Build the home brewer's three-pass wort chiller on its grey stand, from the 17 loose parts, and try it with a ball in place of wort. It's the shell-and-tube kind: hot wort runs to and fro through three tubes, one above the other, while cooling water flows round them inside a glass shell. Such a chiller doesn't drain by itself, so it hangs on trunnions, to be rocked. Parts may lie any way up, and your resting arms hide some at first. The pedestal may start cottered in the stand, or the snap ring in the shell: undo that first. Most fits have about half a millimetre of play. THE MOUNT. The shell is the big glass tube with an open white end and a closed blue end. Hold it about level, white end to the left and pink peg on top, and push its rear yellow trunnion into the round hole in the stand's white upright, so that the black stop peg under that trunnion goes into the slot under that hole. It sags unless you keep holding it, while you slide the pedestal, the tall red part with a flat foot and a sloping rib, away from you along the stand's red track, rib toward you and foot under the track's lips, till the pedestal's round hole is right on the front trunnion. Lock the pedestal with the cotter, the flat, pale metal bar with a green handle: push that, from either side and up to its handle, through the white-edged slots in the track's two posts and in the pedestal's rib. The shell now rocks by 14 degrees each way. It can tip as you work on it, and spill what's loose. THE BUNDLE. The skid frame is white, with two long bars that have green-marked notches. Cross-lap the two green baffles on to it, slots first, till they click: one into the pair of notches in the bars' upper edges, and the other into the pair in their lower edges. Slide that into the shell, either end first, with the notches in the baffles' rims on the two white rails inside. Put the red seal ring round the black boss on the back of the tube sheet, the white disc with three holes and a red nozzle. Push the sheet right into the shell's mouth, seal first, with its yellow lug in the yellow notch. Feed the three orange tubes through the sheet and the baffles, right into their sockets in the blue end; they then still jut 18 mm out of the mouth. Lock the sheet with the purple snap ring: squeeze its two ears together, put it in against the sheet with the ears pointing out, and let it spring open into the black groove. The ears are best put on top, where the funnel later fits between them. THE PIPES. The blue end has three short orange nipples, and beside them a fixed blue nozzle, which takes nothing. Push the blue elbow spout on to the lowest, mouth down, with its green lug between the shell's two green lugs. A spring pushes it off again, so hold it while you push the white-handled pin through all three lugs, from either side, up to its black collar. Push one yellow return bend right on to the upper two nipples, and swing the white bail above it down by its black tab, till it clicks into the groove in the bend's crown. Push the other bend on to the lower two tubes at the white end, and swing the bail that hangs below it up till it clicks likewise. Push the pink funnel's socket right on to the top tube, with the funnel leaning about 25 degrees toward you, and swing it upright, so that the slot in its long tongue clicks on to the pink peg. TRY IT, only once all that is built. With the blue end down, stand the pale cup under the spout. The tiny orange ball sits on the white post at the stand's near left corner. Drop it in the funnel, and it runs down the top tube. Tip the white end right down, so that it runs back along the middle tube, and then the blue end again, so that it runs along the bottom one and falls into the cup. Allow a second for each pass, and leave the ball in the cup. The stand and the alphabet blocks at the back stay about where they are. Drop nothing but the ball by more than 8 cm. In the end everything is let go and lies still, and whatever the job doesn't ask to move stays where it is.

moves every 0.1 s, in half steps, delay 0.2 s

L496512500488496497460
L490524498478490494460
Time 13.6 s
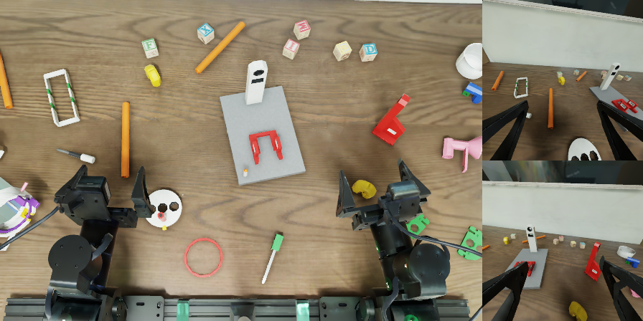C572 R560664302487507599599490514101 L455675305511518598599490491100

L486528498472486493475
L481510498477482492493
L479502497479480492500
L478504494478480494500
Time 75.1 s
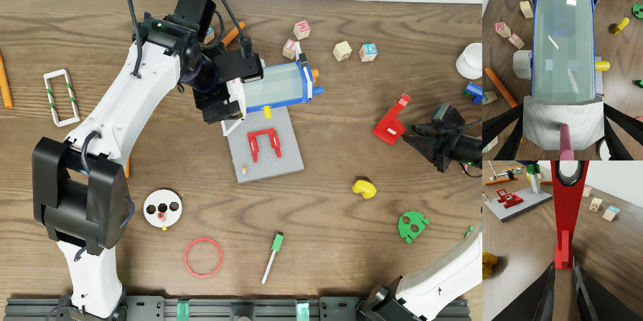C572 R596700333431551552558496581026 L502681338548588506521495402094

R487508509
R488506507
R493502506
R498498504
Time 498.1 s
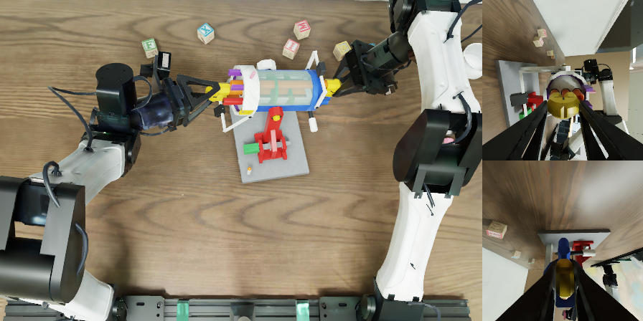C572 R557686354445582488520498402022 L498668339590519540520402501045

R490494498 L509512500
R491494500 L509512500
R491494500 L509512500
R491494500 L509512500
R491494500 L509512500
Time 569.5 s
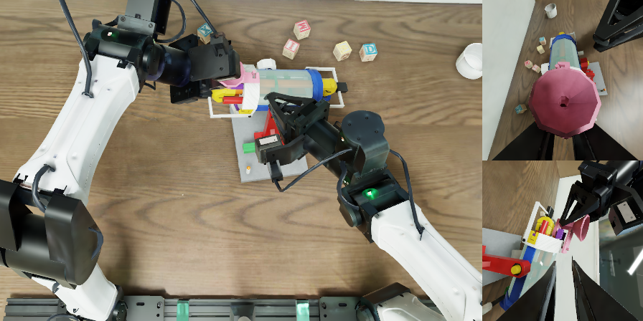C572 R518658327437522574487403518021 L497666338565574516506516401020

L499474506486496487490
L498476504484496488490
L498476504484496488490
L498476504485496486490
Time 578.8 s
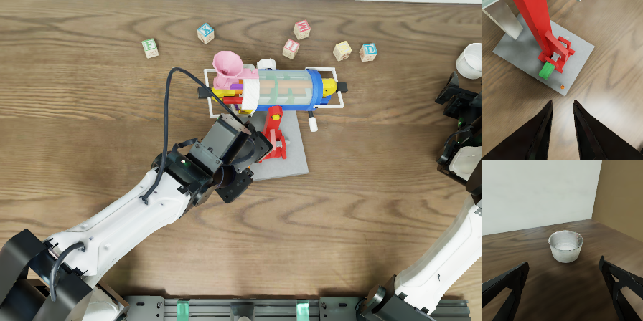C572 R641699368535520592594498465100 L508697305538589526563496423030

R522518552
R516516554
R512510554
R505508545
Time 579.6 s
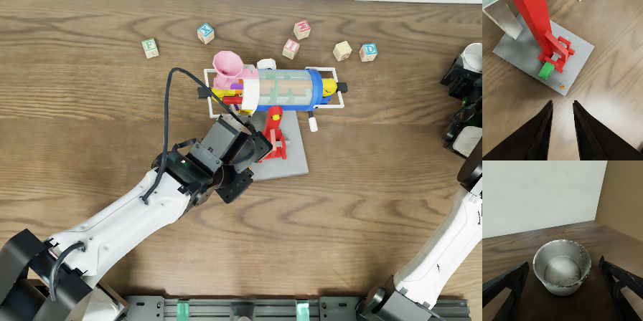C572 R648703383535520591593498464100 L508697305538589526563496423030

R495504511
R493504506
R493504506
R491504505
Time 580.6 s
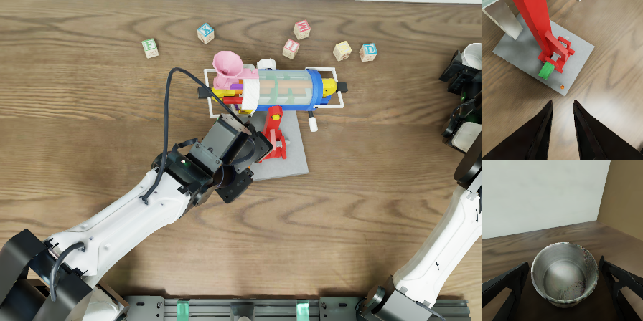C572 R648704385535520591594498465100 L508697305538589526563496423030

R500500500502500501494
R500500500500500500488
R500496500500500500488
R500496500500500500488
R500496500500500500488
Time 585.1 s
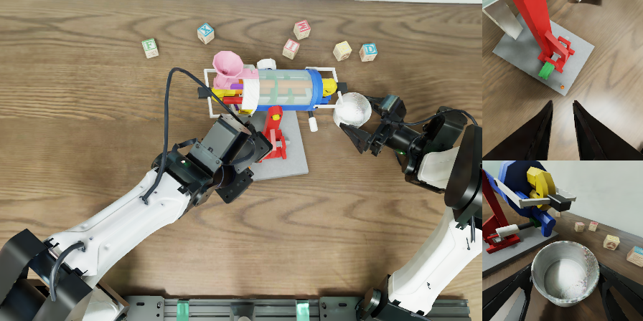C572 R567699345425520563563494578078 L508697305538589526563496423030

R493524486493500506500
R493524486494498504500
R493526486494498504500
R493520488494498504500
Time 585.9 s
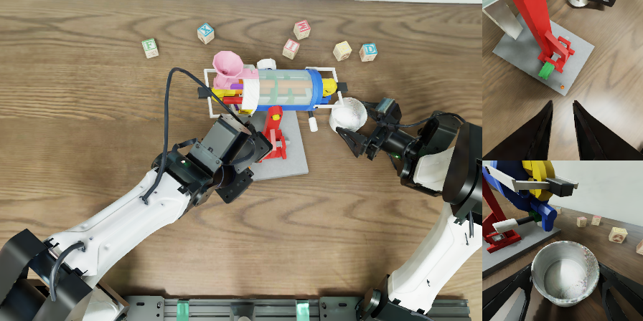C572 R566702343425521562564499577078 L508697305538589526563496423030

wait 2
R488500503 L503506504500500500489
R477502507 L506514505500500500489
R467504509 L509520509500500500494
R466508511495502502500 L508524506
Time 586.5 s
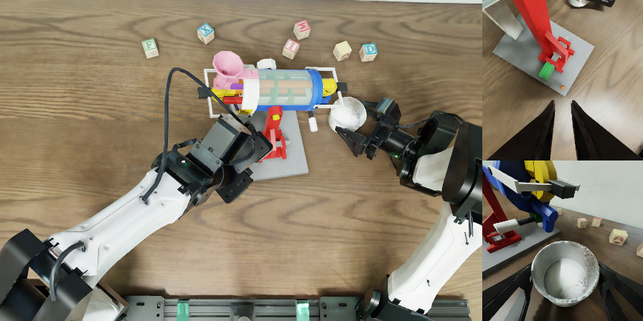C572 R564702344424519561562496578078 L509697306538588527563496423020

R469510514493506501500 L506526505
R470510517493508501500 L507524503
R472504527496508500500 L505522503
R476498537498510499500 L505518503
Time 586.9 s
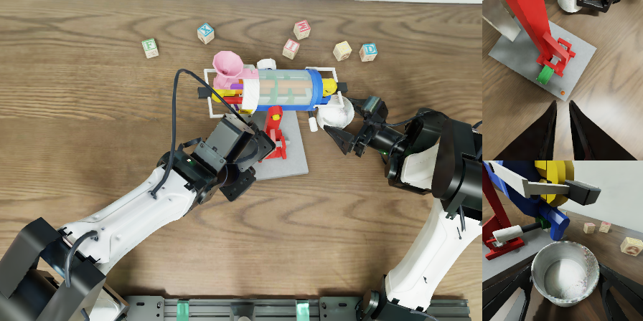C572 R557702345422518560560495580078 L510700307539588527563496422019

R480504528496510500500 L503516504
R483510516494510499500 L503516504
R489510515494510499500 L503512504
R493508514494510499500 L500510500
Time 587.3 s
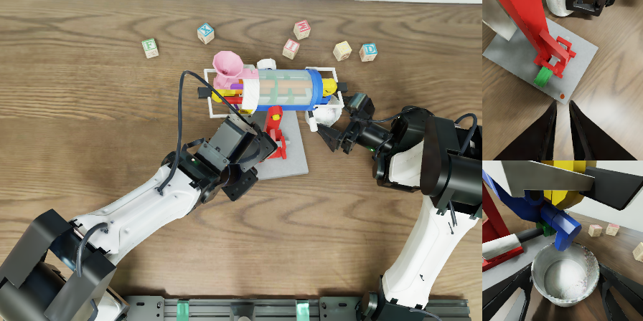C572 R551702346422519559560497580078 L511702307539588526563496422019

R496510514496508500500 L500506500
R491512514496508498500 L500506500
R492512512496508498500 L500506500
R492510512496506498500 L500506500
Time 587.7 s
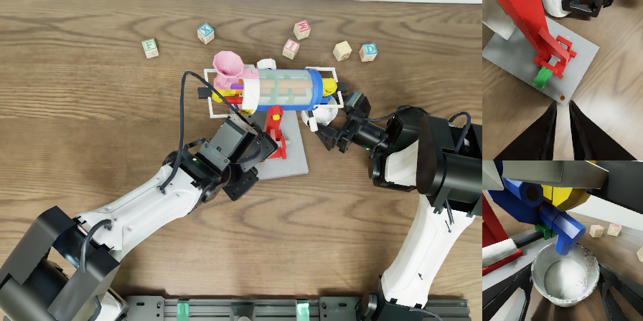C572 R550702347422518560560498580078 L511703308539588526562496422019

R495512511495506497500 L498506499
R495512511495506497500
R495512511496506498500
R495512511497506496500
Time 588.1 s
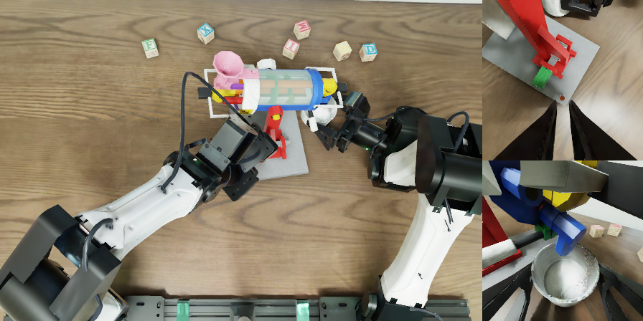C572 R550702347422518560560498580078 L511703307538589526563496422019

R495512511495506497500
R495510511497506496500
R495510511497506496500
R496510509497506496500
R496510509497506496500
R495510511497506496500
R495510511497506496500
R497510507496502498500
R499510506498498499500
R500510504500494500500
R504508502499492502500
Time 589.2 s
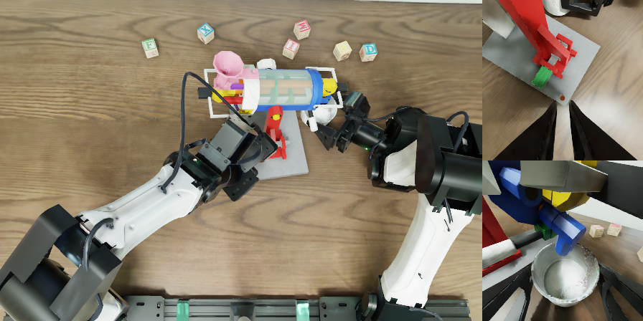C572 R550702347422518560560498580078 L511704307538589526563496422019

R507510499499490502500
R510510498502490501500
R511510501502494501500
R513510502
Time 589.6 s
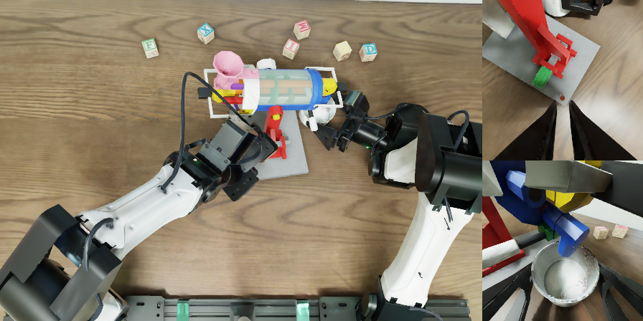C572 R549702347418516554555499584078 L511704307538589526563496422019

R513510502
R514510502
R514510502
R512504503
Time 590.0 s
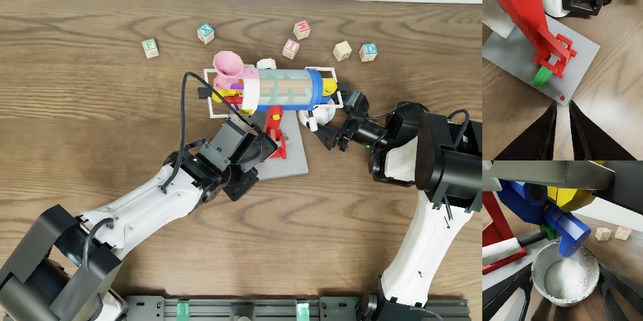C572 R549703347417516553554499584078 L511704307538589526563496422019

R509498504
R507498503
R505498503
R504498502
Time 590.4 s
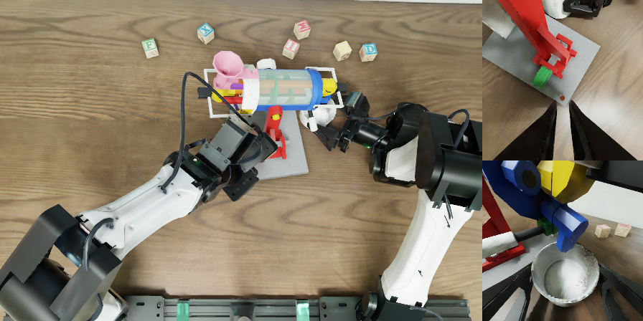C572 R550704347417516553554499584078 L511704307538589526563496422019

R504498502
hold
hold
hold
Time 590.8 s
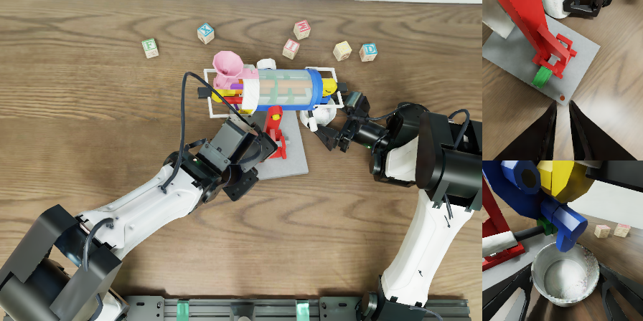C572 R550704347417516554554499584078 L511704307538589526563496422019

hold
R502498501500500500516 L502502501
R502498501500500500516 L503506504
R500496500501500498510 L505510504
R498496499 L503510504
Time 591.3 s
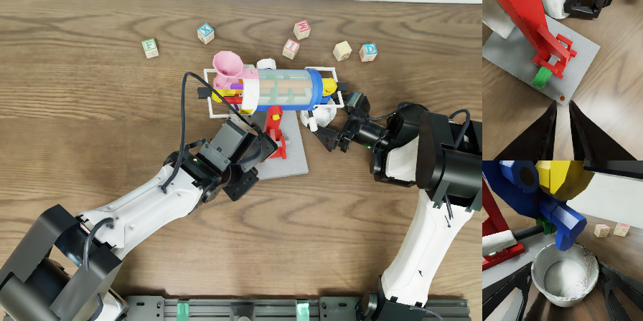C572 R550704347417517554555499584093 L512704308538589526563496422019

R497494501 L503508504
R497492501 L503506504
R497492501 L503506504
R497492501 L503506504
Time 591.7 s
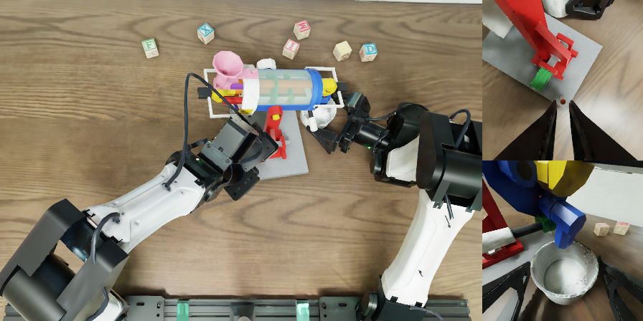C572 R550705347418517554555499584093 L512706308538589526563496422019

R499492502 L503504504
R500492500
R499492502
R499492502
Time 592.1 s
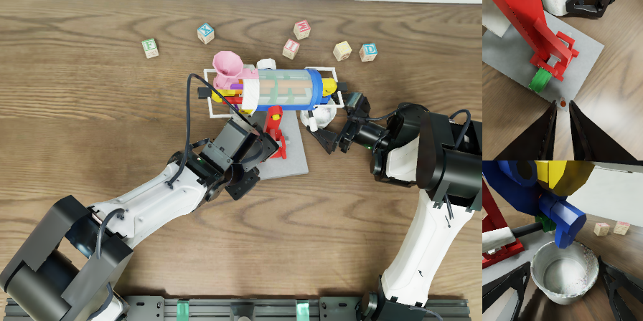C572 R550705347418517554555499584093 L512707309538589526563496422019

R500492500
R502492501
R500496500
hold
hold
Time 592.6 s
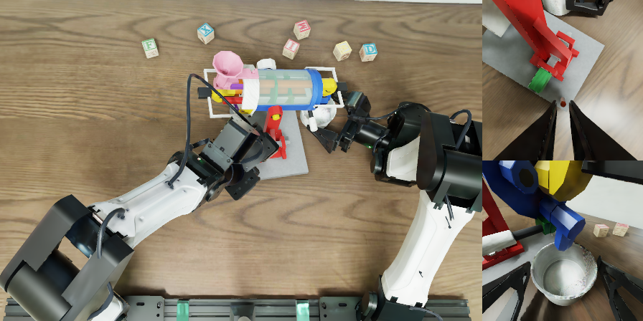C572 R551704347418517554555498584093 L512707309538589526563496422019

hold
L502498501500500500492
L502498501500500500492
L504498502
L504498502
L504498502
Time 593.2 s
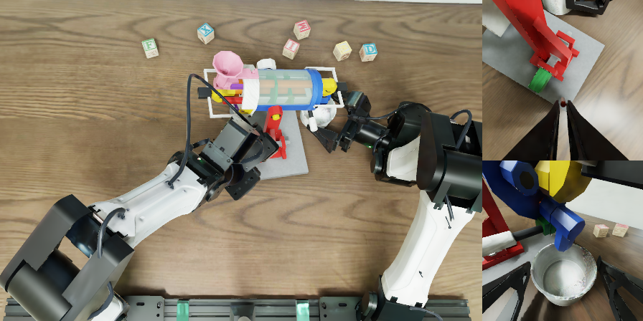C572 R551704347418517554555498584093 L512707309538589526563496422012

L504496502
L504496502
L504496502
L504496502
L504496502
L504496502
L504496502
L503496504
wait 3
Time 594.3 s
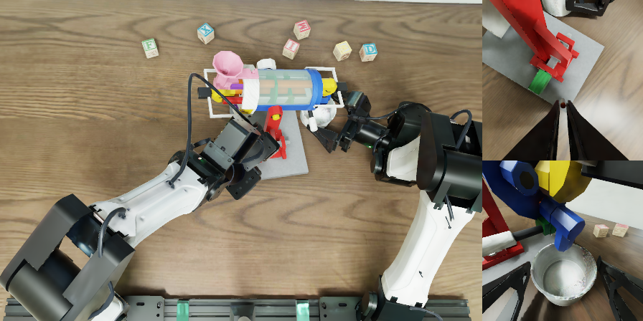C572 R551704347418517554555498584093 L513706309538589526563496422012

hold
L498502499
L496504498
L498502499
L498502499
L498504499
L496504498
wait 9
L499502497
hold
hold
hold
L498500499500500500494
L498502499500500500494
hold
hold
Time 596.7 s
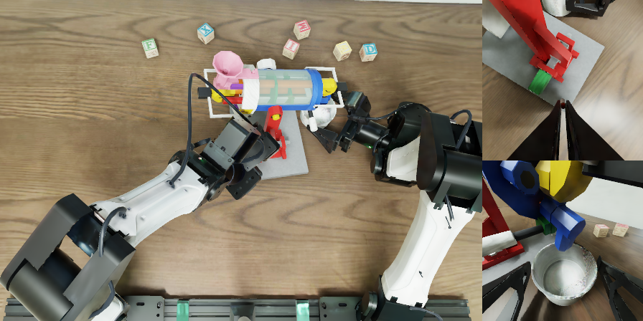C572 R551704347418517554555498584093 L513707309538589526563496422008

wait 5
R506500496 L500496500
R512498493 L500492500
R525496485 L500484500
R534494479 L500478500
R542486473 L498470499
R542476473510496498500 L500460500
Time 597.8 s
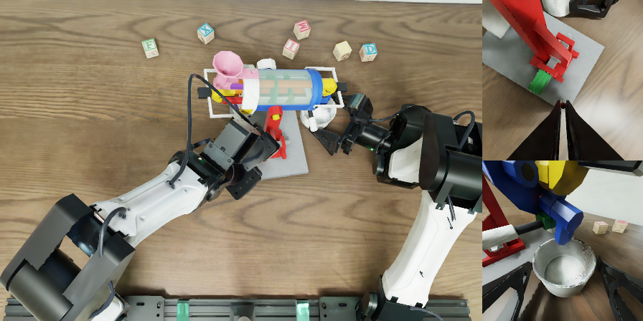C572 R554706345418519555556502583093 L513707309538589526563496422008

R539468474510496498500 L498452499
R535468477512494497500 L498446499
R529464481514494498500 L504446502504500495500
R527462484517494497500 L506446505505500494500
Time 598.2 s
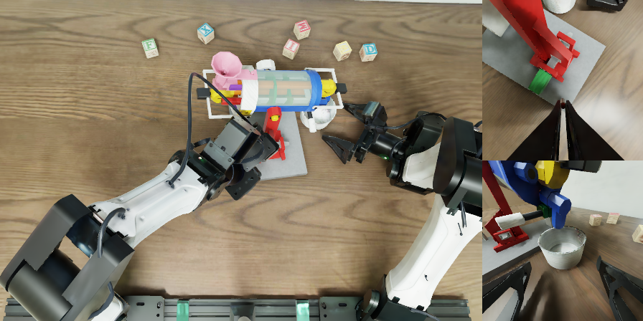C572 R561706340419520555557505582093 L511707308536590525563496423008

R522464486515494496500 L511446510508500493500
R518464491515494496500 L511446510509502491500
R512464499519494493500 L511446510509502491500
R508464506520494496500 L511448510508502493500
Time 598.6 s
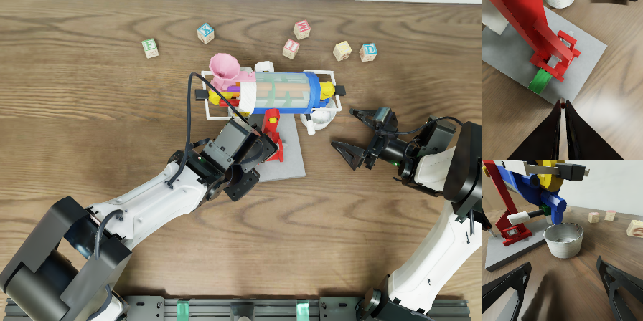C572 R564705337418520554556506582093 L511707307535590524563496423008

R506464510518496495500 L512448508506500492500
R506466512514496498500 L515448511509502491500
R506468512514498498500 L515448514510502489500
R506468512512498497500 L517448515510502489500
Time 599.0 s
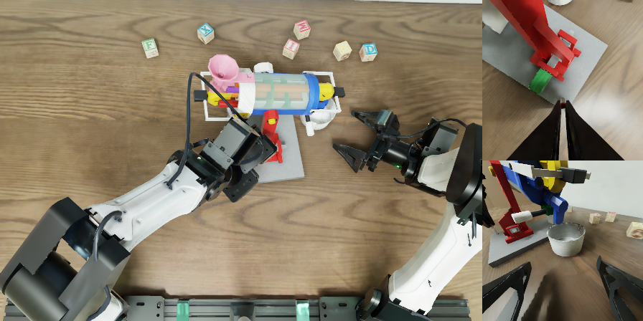C572 R565705336418519554555503583093 L510707307534591523564496423008

R505472509509498500500 L516448512510502489500
R504482506 L517448515510502489500
R501494503 L519452516510502489500
L524452520510502487500
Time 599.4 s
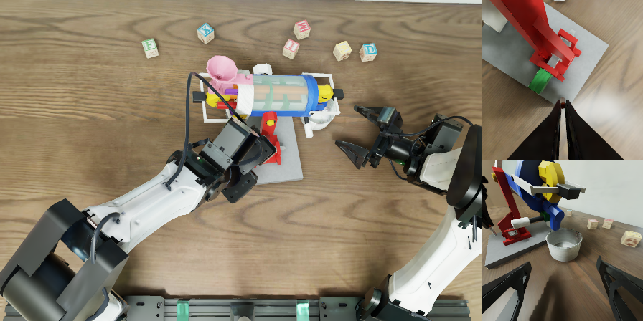C572 R565701337418517554555498584093 L509706305533592522564496423008

L524452520510502487500
L525454521511502485500
L525454521511502485500
L524456520510502487500
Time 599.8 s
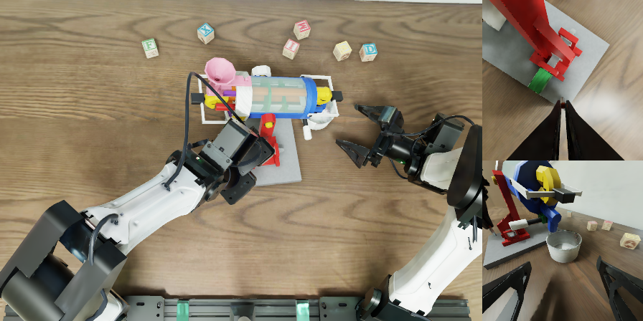C572 R565701337417517554554498584093 L508706305532592521564496423008

L524456520510502487500
L524458520510502487500
L522462519510502489500
L520468518509500491500
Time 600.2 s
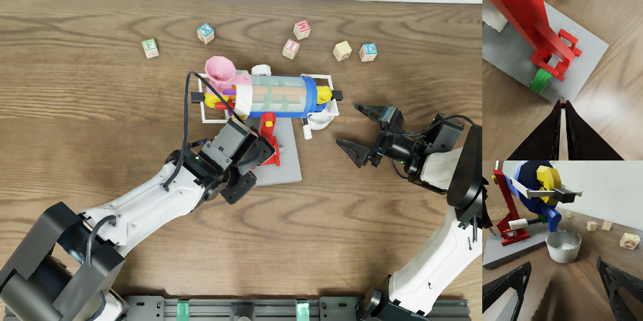C572 R565700337417517554554498584093 L509705305533592522564495423008

L520470518509500491500
L518474518511500492500
L514478518510500494500
L511482519509500495500
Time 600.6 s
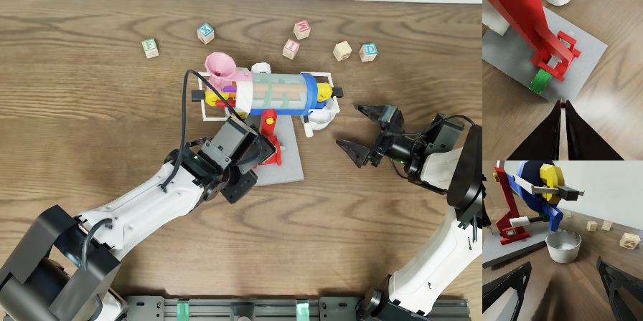C572 R565700337417516554554498584093 L510704305535591522563494423008

L509486518508500497500
L507486517508500497500
L507490514507500499500
L504494511
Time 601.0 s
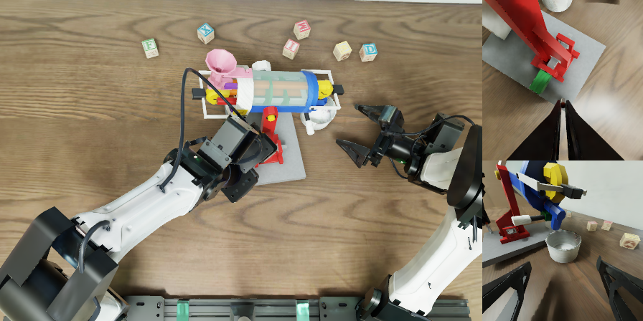C572 R565700337417516554554498584093 L511702306537590523563494423008

R500500500 L500500500500500500500
L500500500500500500500
L487574490484498515500
L476642480468496529500
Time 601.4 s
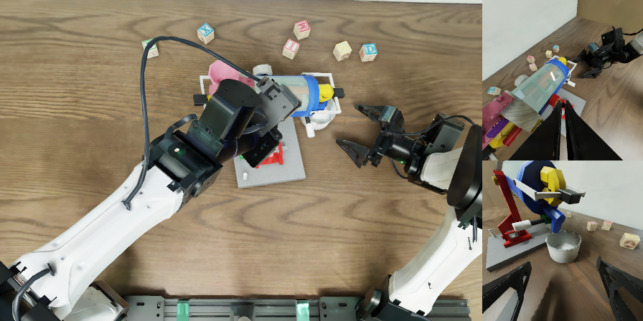C572 R565700337417516554554498584093 L526657321565556551560503420007

L472744480446496548500
L475796488436494556500
L475800488435494558500
L475800488435494558500
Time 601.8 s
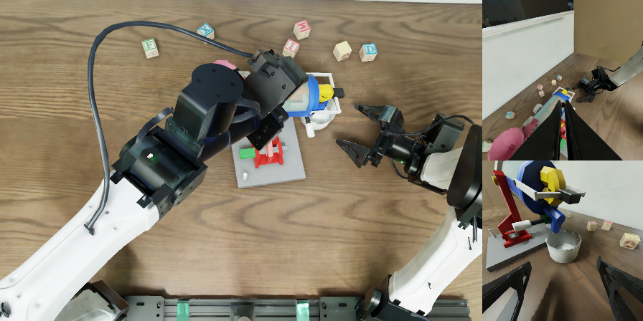C572 R565700337417516554554498584093 L526637321572539557560507420007

L475788488438494555500
L474754485448494548500
L476708486458494538500
L478662485468496529500
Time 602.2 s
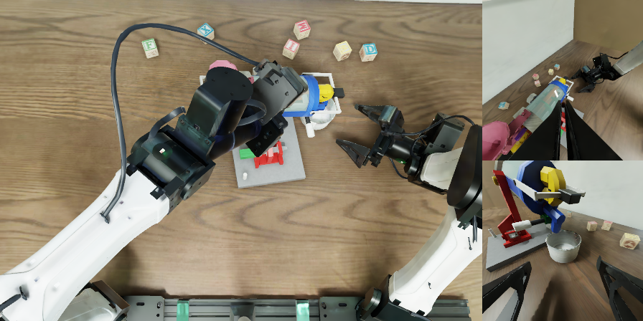C572 R565700337417516554554498584093 L526654320566555551559503420007

L482622487476498522500
L487586490482498516500
L493550492489500508500
L495524496496500505500
